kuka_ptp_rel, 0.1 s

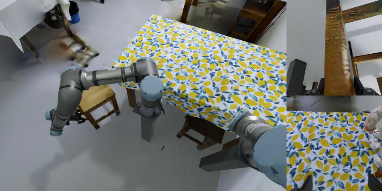R joints 77 -126 111 -103 -84 -14, 370 -226 1163, 50 -1 -87, 2 -100 3, 87. L joints 35 -182 -53 -79 81 -9, -159 843 300, 52 -48 -70, 68 73 0, 50. Camera -374 164 1557, 44 22 -87, 45 -89 0

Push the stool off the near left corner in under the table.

L: PTP_REL {A1 -0.41, A2 -0.68, A3 1.85, A4 -1.27, A5 0.54, A6 0.56}
L: GRIP(4.8)
